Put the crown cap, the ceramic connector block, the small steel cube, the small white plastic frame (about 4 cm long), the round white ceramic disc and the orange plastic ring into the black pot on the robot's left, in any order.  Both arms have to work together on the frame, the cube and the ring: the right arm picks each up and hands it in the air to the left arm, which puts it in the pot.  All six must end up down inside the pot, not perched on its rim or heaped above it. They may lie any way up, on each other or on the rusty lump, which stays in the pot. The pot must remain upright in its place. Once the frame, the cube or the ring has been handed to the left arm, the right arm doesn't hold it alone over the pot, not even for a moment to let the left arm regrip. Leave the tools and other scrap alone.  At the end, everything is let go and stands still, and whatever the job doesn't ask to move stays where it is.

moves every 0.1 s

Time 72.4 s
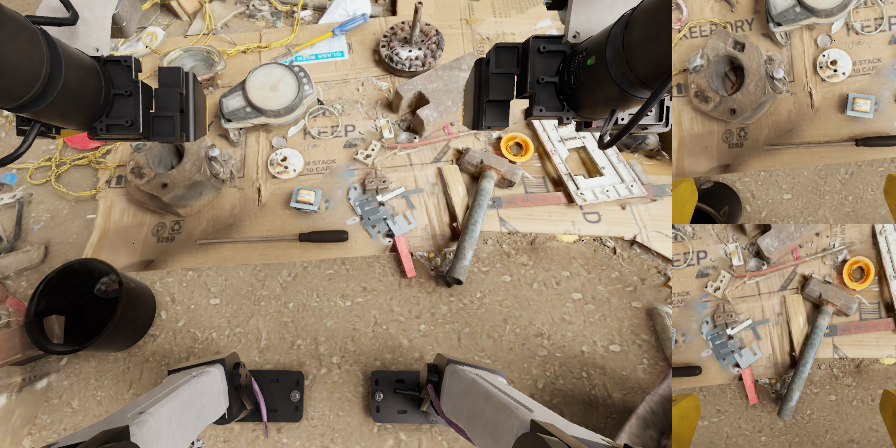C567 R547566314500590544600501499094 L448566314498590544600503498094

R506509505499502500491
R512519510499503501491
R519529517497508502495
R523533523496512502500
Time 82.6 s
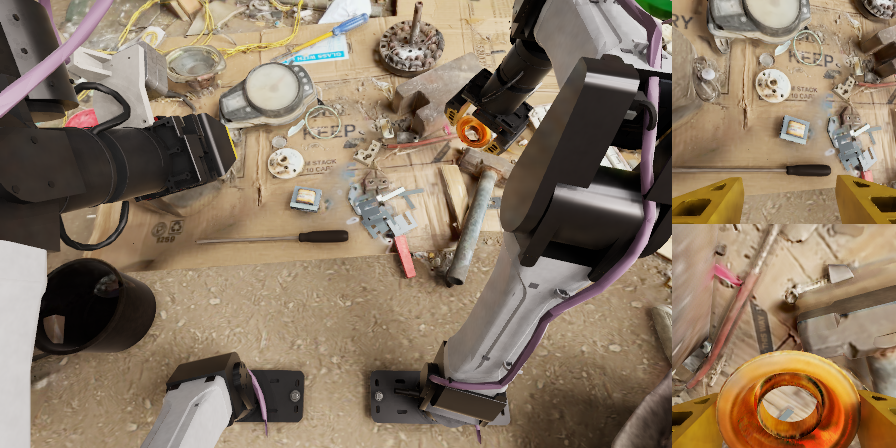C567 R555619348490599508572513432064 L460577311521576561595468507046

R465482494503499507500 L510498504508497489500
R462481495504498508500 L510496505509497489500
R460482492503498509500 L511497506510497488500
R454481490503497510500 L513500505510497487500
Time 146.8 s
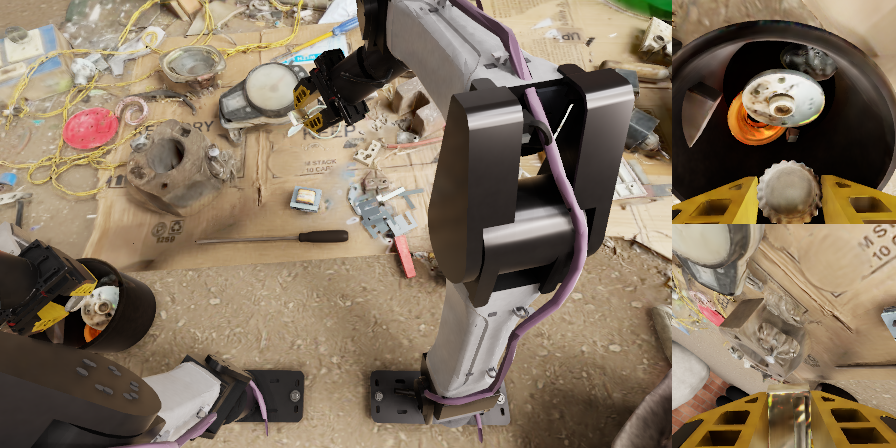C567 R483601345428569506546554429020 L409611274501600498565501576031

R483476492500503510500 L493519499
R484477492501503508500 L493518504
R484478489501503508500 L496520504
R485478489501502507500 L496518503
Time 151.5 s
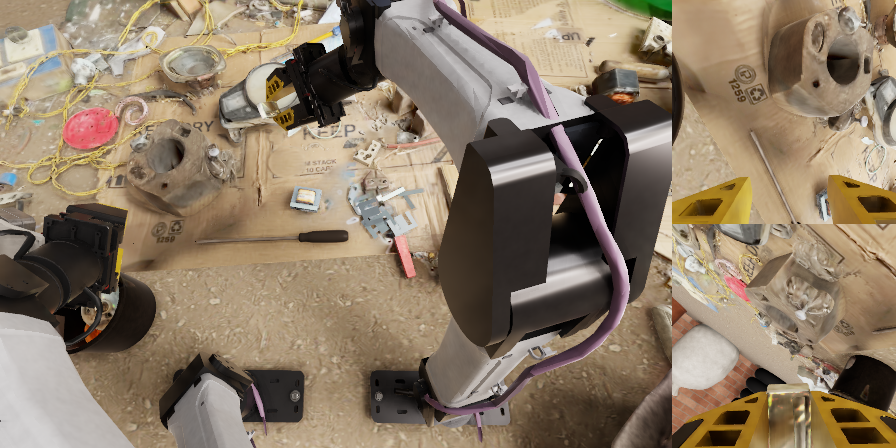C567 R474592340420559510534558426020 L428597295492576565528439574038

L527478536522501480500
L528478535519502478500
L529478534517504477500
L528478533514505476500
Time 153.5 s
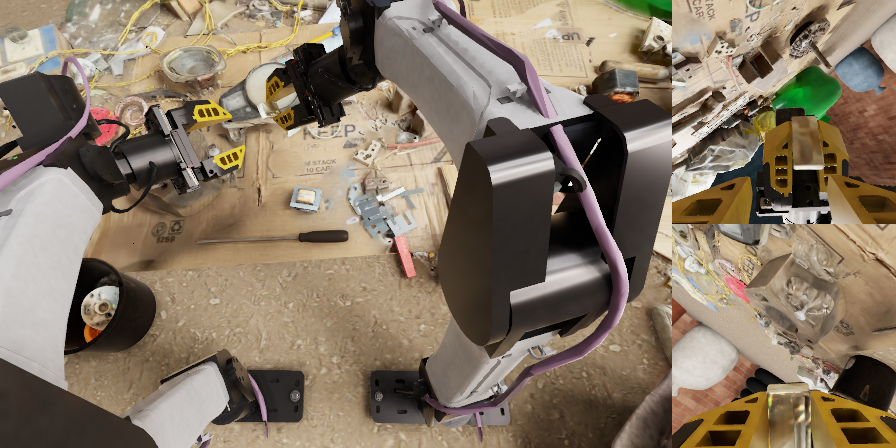C567 R474592340420559509534558426020 L464590328571536561467441574038

L510485511503503495500
L511486511503503495500
L511487510503504495500
L509489509502503496500
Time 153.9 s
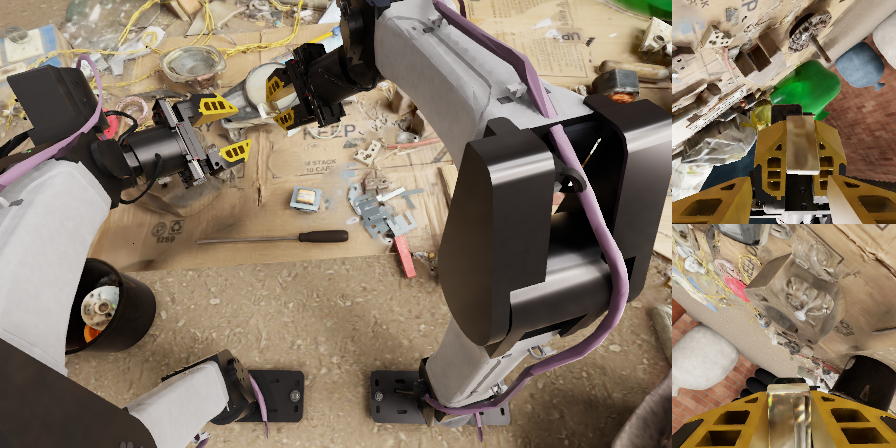C567 R474592340420559510534558426020 L466590330573534560466443575038

L507488507503503497500
L505487505504502498500
L505486504504502499500
L505487504504502499500
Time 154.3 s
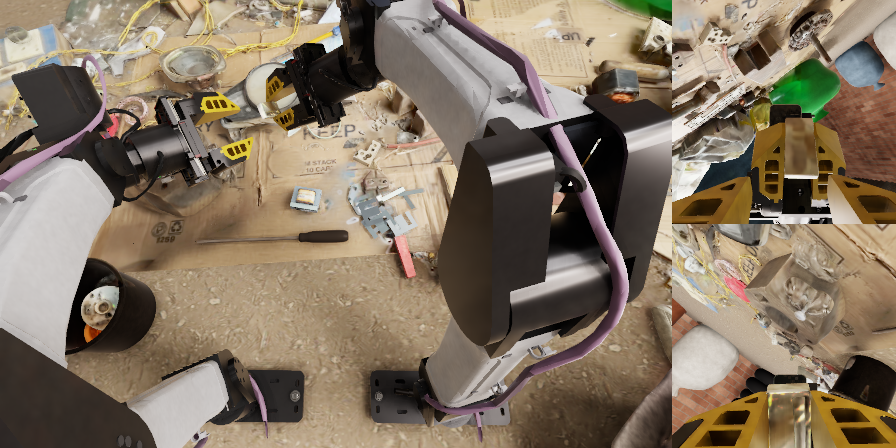C567 R474592340420559510534558426020 L467590331573534559465445575038

L505488504504503499500
L503488503504502499500
L501490503503501500500
L501495501
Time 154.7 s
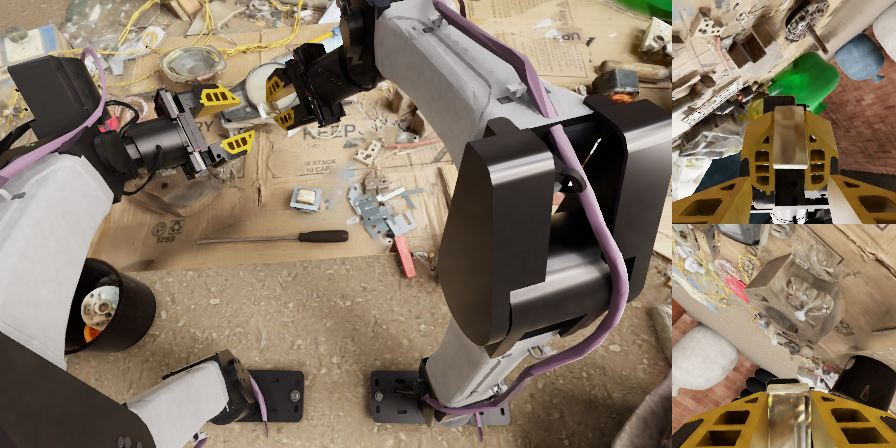C567 R474592340420559510534558426020 L468587332575531559465443574038

L501498500
hold
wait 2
L503501501
L507502503
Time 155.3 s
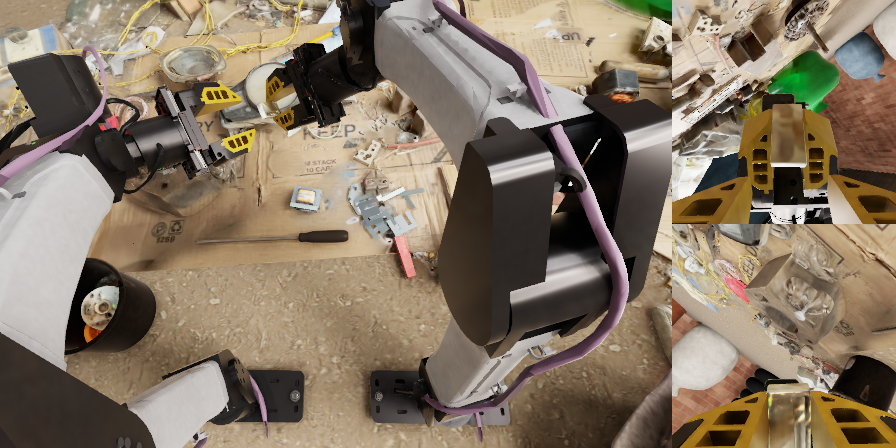C567 R474592340420559510534558426020 L469587332575531558466442574038

L510503506
L510506507
L506509505
L503511505498497501500
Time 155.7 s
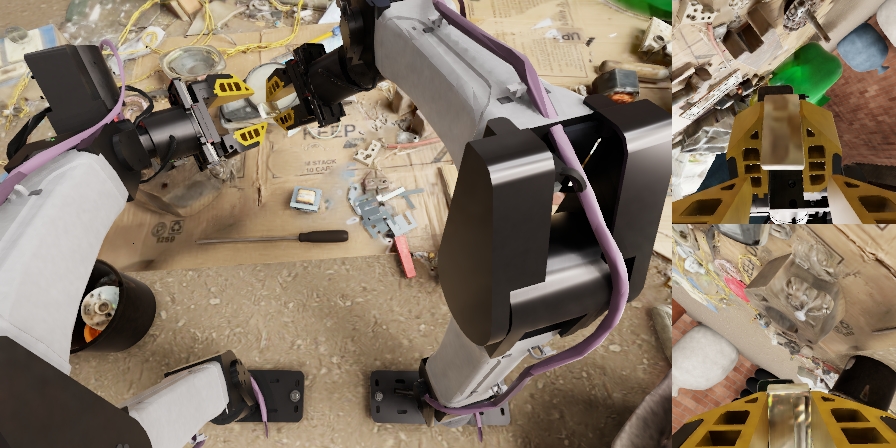C567 R474592340420559510534558426020 L473585334577529557467441574038

L502512505498497501500
L504512506498497501500
L504514506497497501500
L504515506497497501500
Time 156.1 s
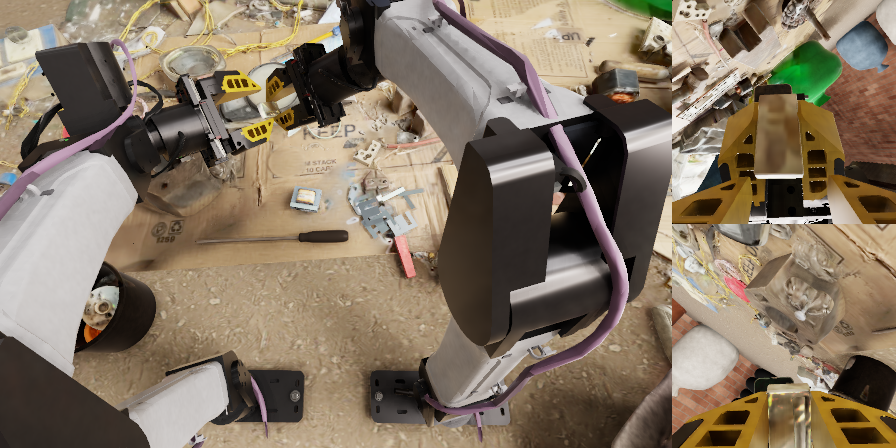C567 R474592340420559510534558426020 L475585335577529557467440573038

L501515505497497501500
L499515503497497501500
L497515502496497501500
L497515501496497501500
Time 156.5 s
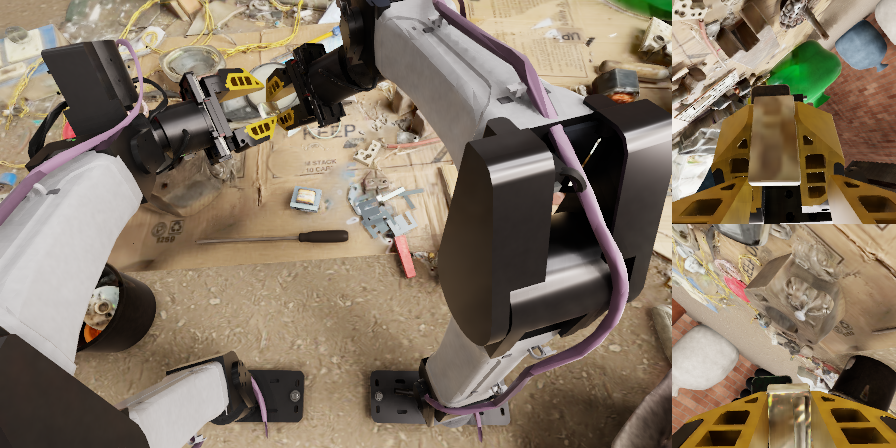C567 R474592340420559510534558426020 L476585336577528558467440573038

L497515501496497501500
L497515501496497501500
L497513501497497501500
L498508501
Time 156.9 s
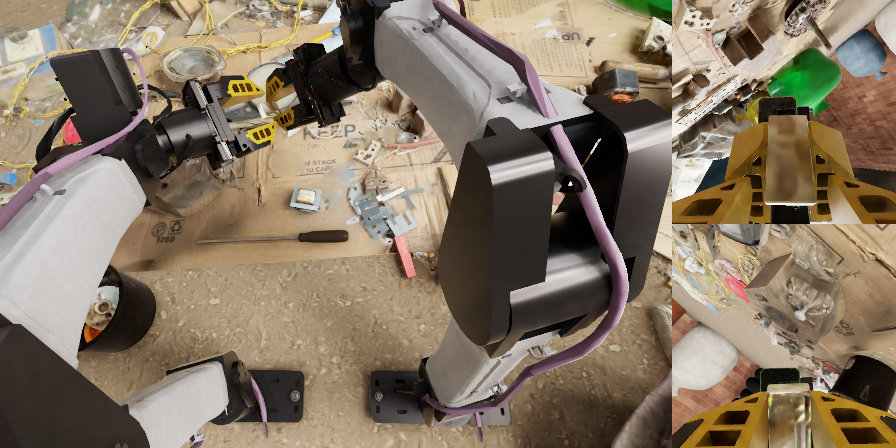C567 R474592340420559510534558426020 L475589336575531558466442574038

L499503501
hold
hold
hold
